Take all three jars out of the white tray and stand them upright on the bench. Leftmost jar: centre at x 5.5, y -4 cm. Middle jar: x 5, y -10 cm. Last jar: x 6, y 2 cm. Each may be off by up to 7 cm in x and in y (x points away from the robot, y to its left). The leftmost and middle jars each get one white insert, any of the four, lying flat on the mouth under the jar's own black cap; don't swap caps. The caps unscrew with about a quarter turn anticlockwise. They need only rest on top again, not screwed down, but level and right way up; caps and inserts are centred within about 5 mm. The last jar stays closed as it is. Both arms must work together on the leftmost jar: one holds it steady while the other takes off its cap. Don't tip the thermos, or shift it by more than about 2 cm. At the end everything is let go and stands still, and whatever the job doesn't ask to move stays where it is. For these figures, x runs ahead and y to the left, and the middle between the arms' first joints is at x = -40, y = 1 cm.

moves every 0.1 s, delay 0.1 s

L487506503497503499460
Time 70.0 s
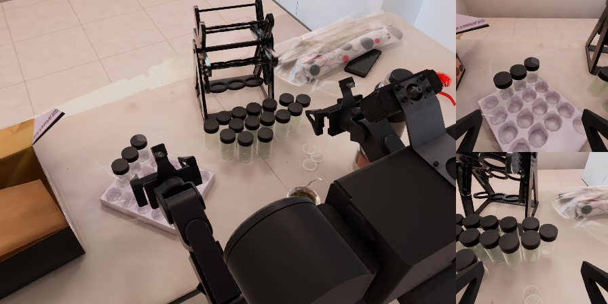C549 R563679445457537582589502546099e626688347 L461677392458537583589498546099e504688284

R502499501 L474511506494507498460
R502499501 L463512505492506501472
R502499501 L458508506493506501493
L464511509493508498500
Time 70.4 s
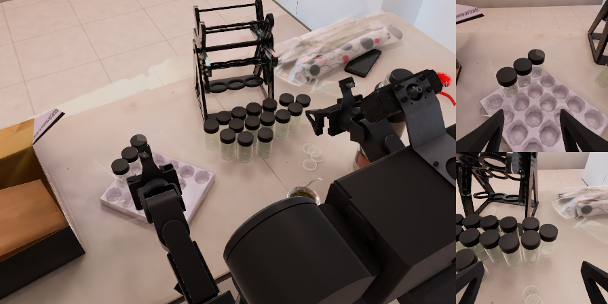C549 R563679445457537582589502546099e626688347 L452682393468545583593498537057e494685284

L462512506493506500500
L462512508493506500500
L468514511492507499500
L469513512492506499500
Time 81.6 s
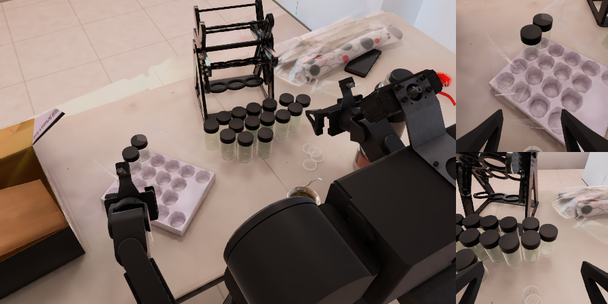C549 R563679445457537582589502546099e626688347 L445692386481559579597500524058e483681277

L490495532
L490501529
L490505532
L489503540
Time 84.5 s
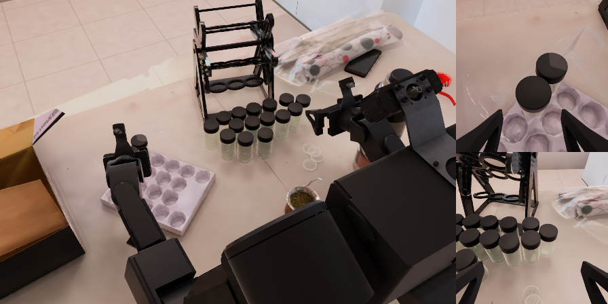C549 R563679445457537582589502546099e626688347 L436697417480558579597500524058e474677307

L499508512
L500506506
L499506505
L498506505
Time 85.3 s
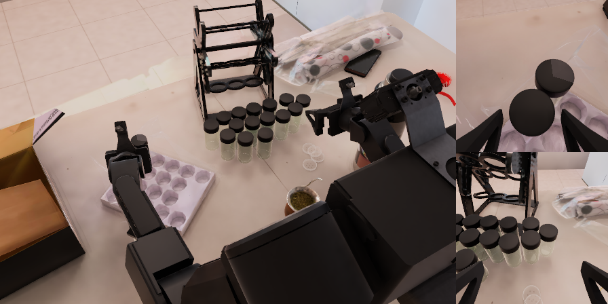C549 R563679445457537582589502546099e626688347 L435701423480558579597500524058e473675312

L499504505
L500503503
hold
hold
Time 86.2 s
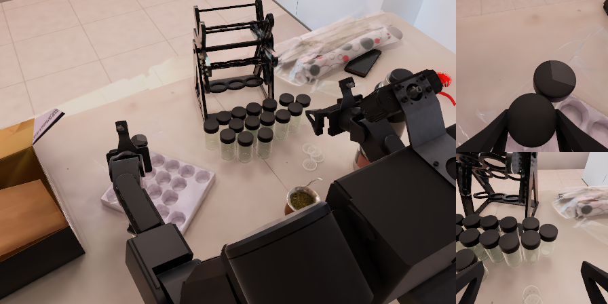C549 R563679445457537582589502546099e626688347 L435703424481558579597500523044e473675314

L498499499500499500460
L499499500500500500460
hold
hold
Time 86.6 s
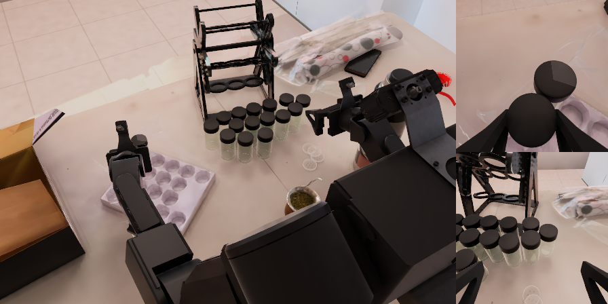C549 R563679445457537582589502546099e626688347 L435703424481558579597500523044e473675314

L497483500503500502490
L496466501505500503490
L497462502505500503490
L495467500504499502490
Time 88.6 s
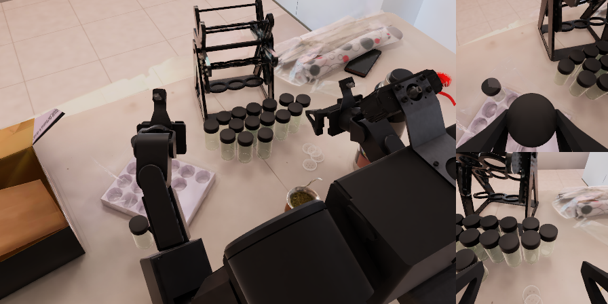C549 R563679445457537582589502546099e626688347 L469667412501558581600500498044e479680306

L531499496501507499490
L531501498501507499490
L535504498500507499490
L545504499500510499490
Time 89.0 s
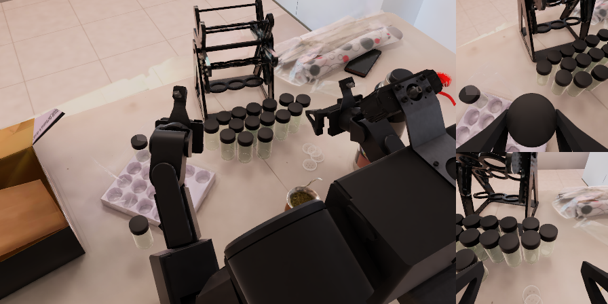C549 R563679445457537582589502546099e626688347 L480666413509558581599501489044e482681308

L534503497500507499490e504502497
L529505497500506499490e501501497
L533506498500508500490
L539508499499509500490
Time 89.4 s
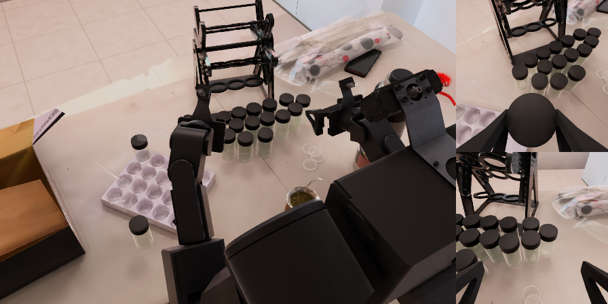C549 R563679445457537582589502546099e626688347 L493667414517558580598501479044e484681309

L528506498499506499490
L531508500500507499490
L532513501500507499490
L541518504499508499490
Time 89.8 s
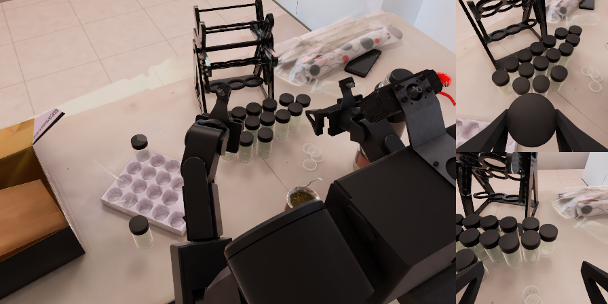C549 R563679445457537582589502546099e626688347 L504667416524557579595502469044e486682311

L529516501498505498490
L526519502498505498490e507502500
L527522504498506499490e507502501
L534529506497508500490
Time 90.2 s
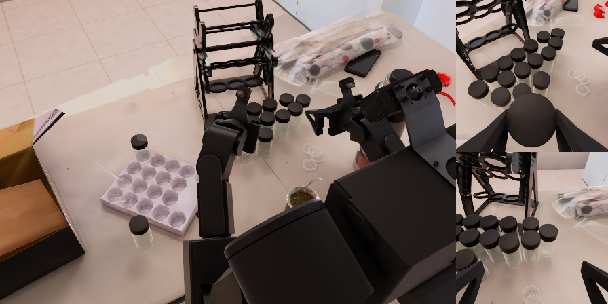C549 R563679445457537582589502546099e626688347 L515673419531557576592502461044e489683314

L523519505498504498490
L523519505498504498490
L525522507499505499490
L533528509498507499490
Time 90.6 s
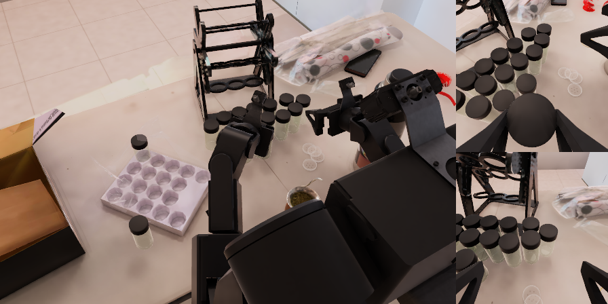C549 R563679445457537582589502546099e626688347 L523679422536557574589501455044e491683316

L523520505498505499490
L516523503498503499490
L513526505499503500490
L516532503498504500490
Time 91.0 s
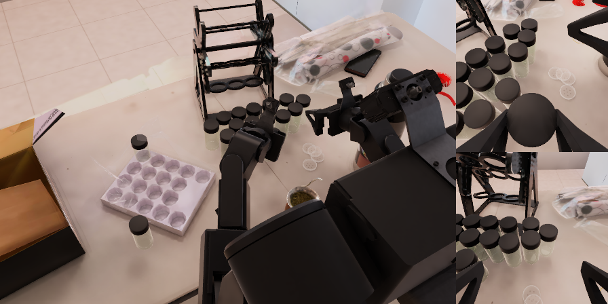C549 R563679445457537582589502546099e626688347 L530688425541557571587501450044e493683318

L513524502498502499490
L506518500
L504517499e498500498
L504519497e497500497
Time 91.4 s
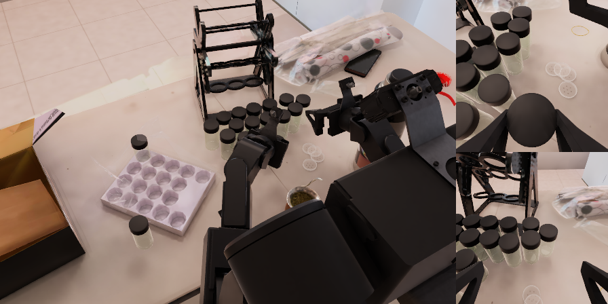C549 R563679445457537582589502546099e626688347 L533694426542557571586500449044e494683319

L502519496
L495517496
L495516495
L496515495
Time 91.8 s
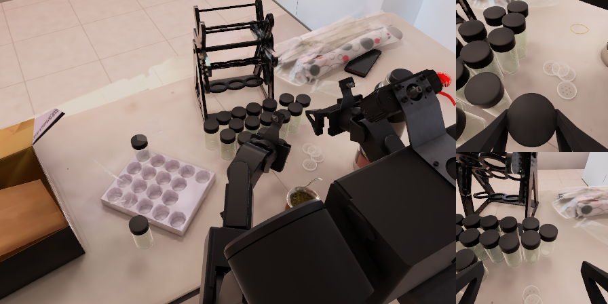C549 R563679445457537582589502546099e626688347 L535698427543557570585499448044e494683319

L497515495
L497516494
L497513494
L497510494
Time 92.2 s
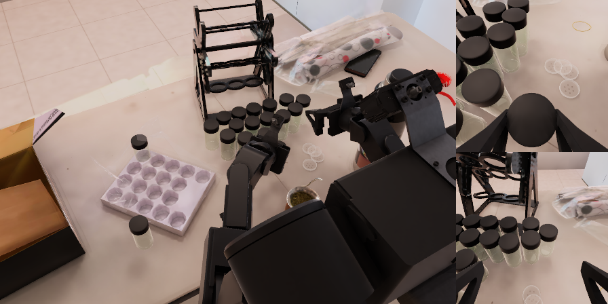C549 R563679445457537582589502546099e626688347 L534701427543557570586500448044e493683319

L497508495
L498508495
L497508495
L498506495
L499504496
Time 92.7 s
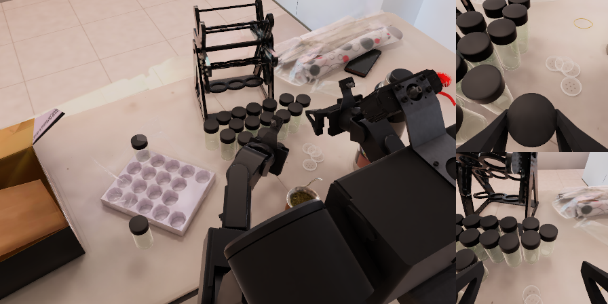C549 R563679445457537582589502546099e626688347 L533702426542557570586500448044e493683318

L501503497
L501502498
hold
hold
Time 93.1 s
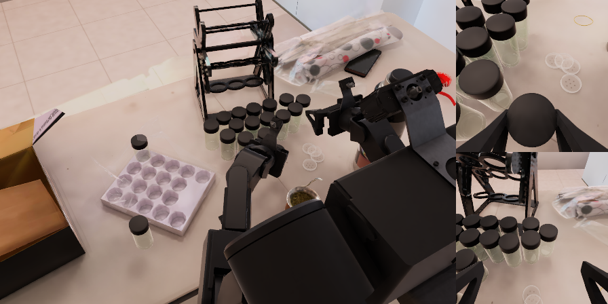C549 R563679445457537582589502546099e626688347 L534703426543558570586499448044e493683318

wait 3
L500500500500500500519
L500500500500500500519
L500500500500500500517
hold
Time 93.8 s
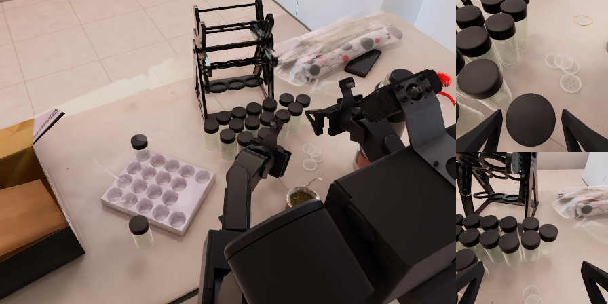C549 R563679445457537582589502546099e626688347 L534703426543558570586499448061e493683317

hold
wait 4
L500505501507500496500
L500510501514500492500
L498523496512500491500
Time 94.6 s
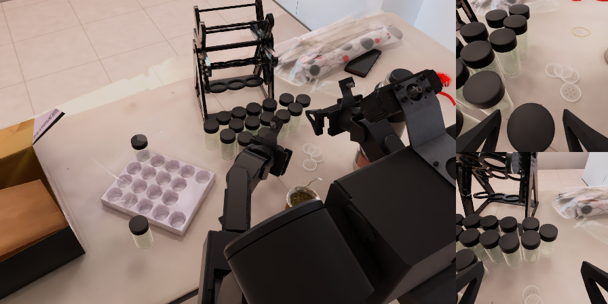C549 R563679445457537582589502546099e626688347 L535700428546544577585502448061e493683316

L497528494510500491500
L498520496505500495500
L499516498504500496500
L500511500508500494500
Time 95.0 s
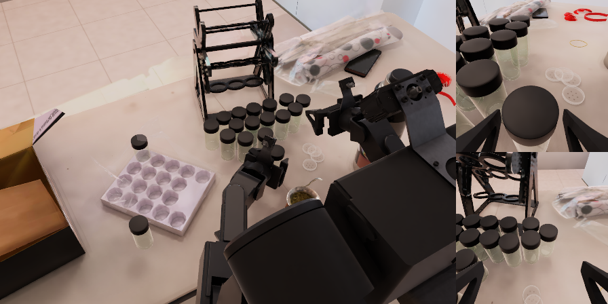C549 R563679445457537582589502546099e626688347 L534706427550527582585501448061e492684313

L500516498506500494500
L499516498502500497500
L499513498503500497500
L500510499506500496500
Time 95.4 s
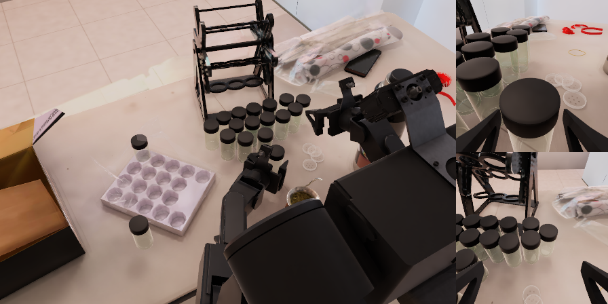C549 R563679445457537582589502546099e626688347 L534708426551515584585500448061e492684313

L499513499506500496500
L499511500502500497500
L499506502
L500499504
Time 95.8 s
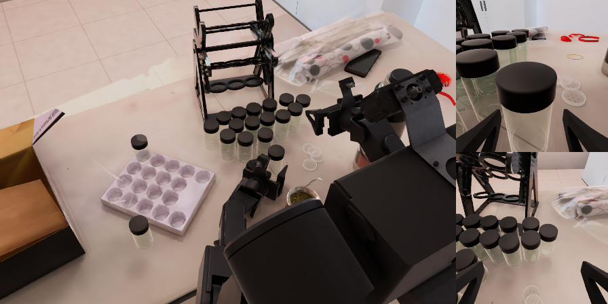C549 R563679445457537582589502546099e626688347 L534713425552509585585500448061e492684313

L501497504
L501497504
L501497504
L501499503
L501498503
L501497503
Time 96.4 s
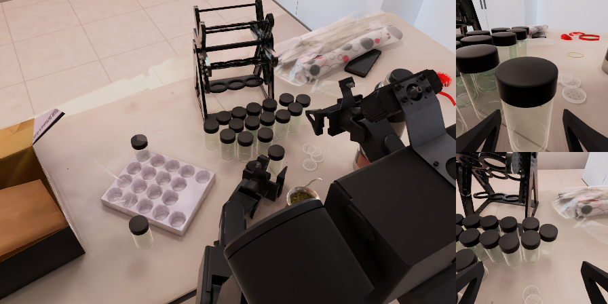C549 R563679445457537582589502546099e626688347 L534713425552510585585499448061e492684313

L502496503
L501496503
L501496503
L501497502
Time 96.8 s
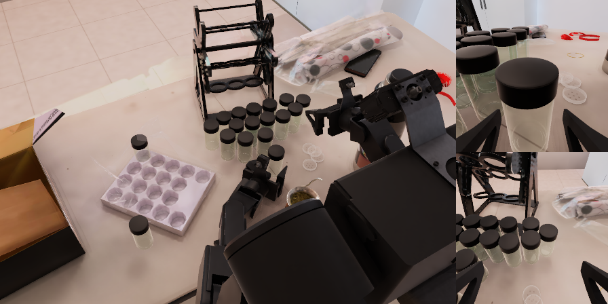C549 R563679445457537582589502546099e626688347 L534713425552510585585500448061e492684313

hold
hold
hold
R495497491500501501460 L500500500500500500460
R490494483500502502460 L500500500501500500460
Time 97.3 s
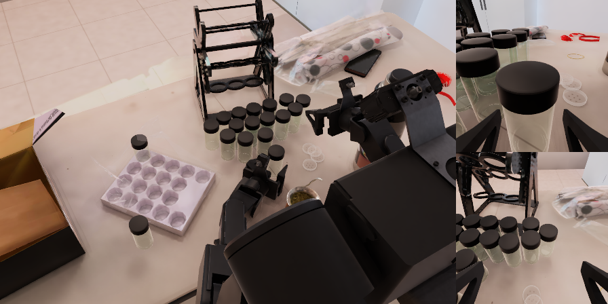C549 R563679445458537583589501545086e625689345 L534712426552509585585500448048e492684314

R484491475500502503472 L500500500500500500460
R481492471499502503492 L500501500500500501464
R483492473499502503500 L500491500500500500464
R483490474499502503500e490501485 L500482500500500500464
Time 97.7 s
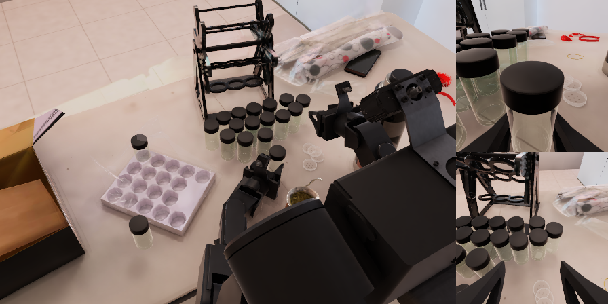C549 R558676437460536584591504541056e620689340 L534712426552511585585499448037e492684314

R486491476499502503500e496500489 L499469498
R486492478 L496459496503499499490
R490494481500501502500 L495459494503499499490
R488494478499502502500 L494474489505506504490
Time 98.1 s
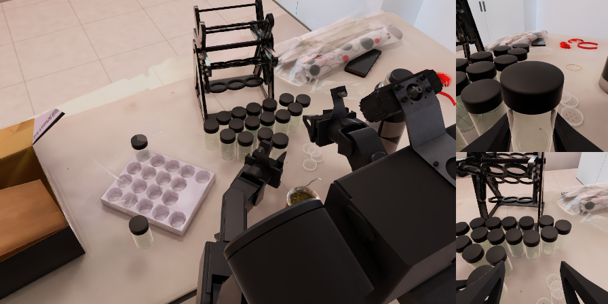C549 R554674431462536585592506538056e617690336 L535698428552510585585499447037e490683313

R485492475499502503500e494500491 L494484487507512508490
R483490473499502504500e497500494 L489491490507514512490
R483490474500500501500 L487482497510515512490
R486492475499501502500 L489481497510515512490
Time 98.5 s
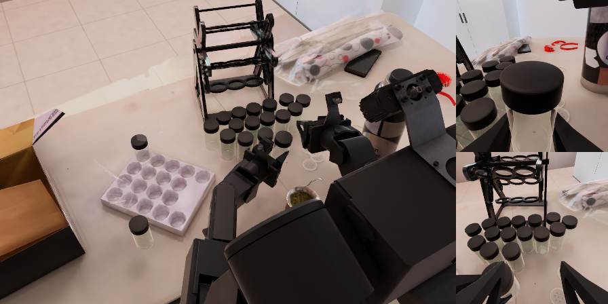C549 R549671422465536587594508534056e613690332 L535692423568507573572514432037e483680315

R485492474499502504500e492499490 L490486494508514512490
R484491473499502504500e495500495 L490490491507514512490
R484490474500500502500 L490487492508515512490
R486492476499501502500 L490484493509515511490
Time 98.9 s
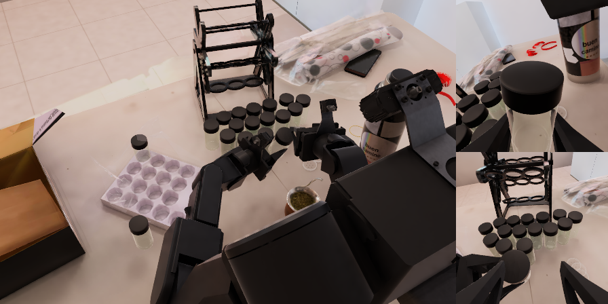C549 R544667414467535588595511531056e610689330 L535687420581511557552531420037e473672321

R491496483498501502500e498500502 L491489497506508507490e483484509
R491496485499501503500e501502511 L492492496505507506490
R493494492 L496496493504507505490
R489496491501500501500 L492492495505508508490
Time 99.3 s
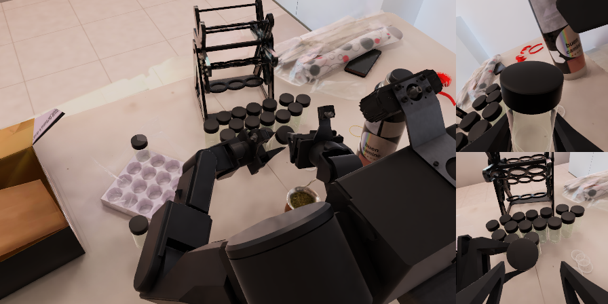C549 R541666408469536588595514528056e608690330 L534684418587514547539540417037e467666326

R488496492e493501512 L490488496506509508490
R486500491498501501500e494502517 L492488495506509507490
R488499496 L493492497504505505490
R493501497 L494496496503505504490
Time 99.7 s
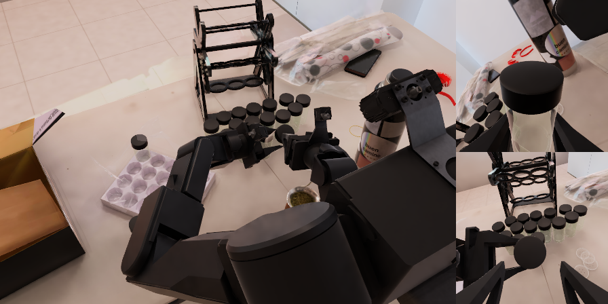C549 R538664406470535588595517526056e606690333 L533680418590518539526548416037e463660330

R493502495e500501514 L494496494503506505490
R492501494500500500500e499501517 L492494496504506506490
R489498496 L491492497505506506490
R492500496501500499500 L492493496504505505490
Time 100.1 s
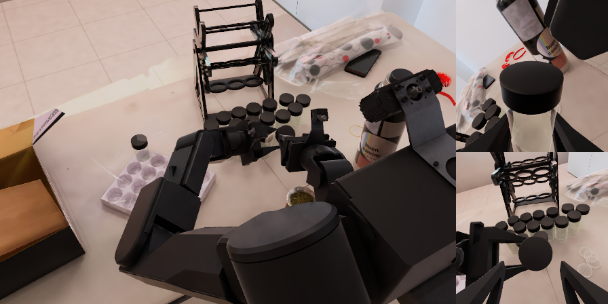C549 R536664404470535589595517525056e605690337 L533678416593522531516553416037e461657333

R494502496 L494495497502503503490
R495502497e498500509 L494498498
R496502498e500500510 L494500498
R496499500 L494500499
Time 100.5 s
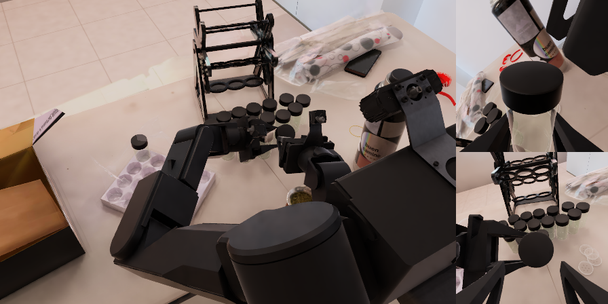C549 R535664403470536589595518525056e605690337 L533677416593523529512554417037e459655334

L494500499
R499502500 L494500499
R500502500 L495500499
R499502500 L497499499
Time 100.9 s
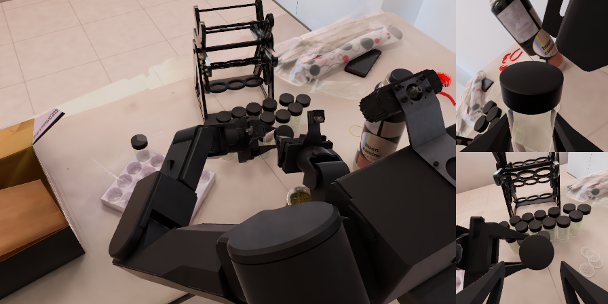C549 R535664403470536589595517525056e605690339 L531678416593524529512554417037e459654334

hold
hold
hold
hold
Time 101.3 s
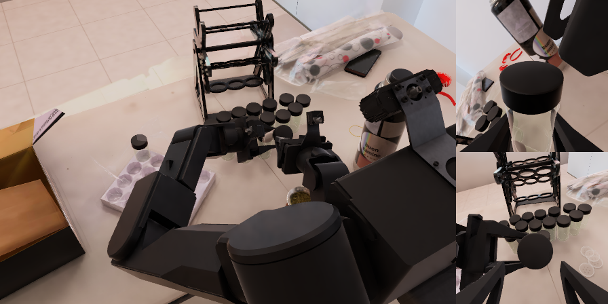C549 R534664403470535589595517525056e605690340 L531677416593524529512554417037e459654333

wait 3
R499502505
R498505510
R497507514
R499506513e503499525
R501506512e504499526
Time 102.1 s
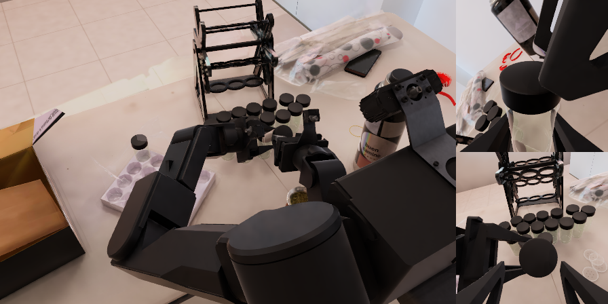C549 R534666407471536589595518524056e605690344 L531677416593524529512554417037e459654333

R498502507
R497504502
R497504503
R497505506e501498516
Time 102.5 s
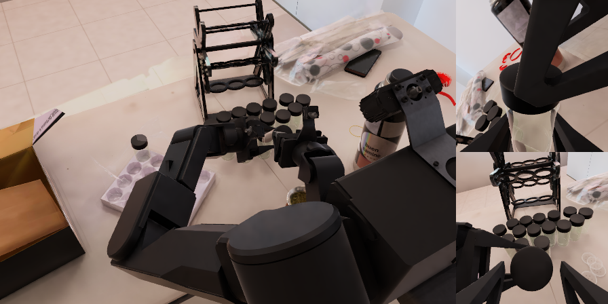C549 R533667409471535589595516525056e606690351 L531677416593524529512554417037e459654333

R498504508e502498519
R498502505
R498503500
R498503498
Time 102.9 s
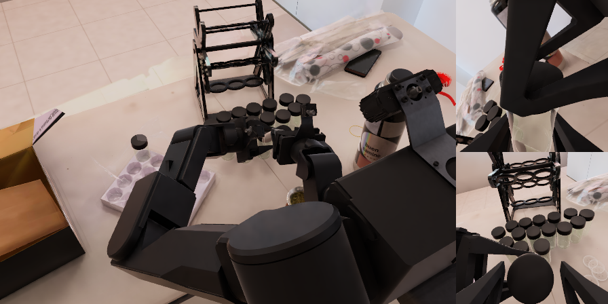C549 R533667412471534589596516525056e606689355 L531677416593524529512554417037e459654333

R499503498
R499502498
R499502498
R499501499
R499501499
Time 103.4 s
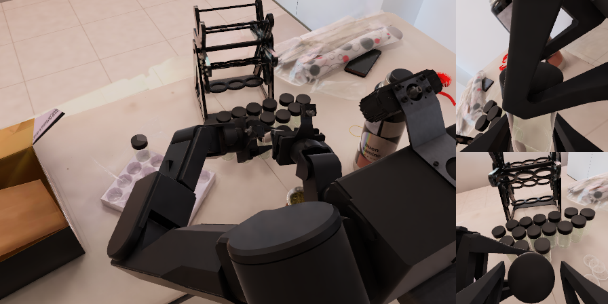C549 R533667412471535589595516525056e606689355 L531677416593524529512554417037e459654333

hold
hold
R500501500500500500460
R500501500500500500460
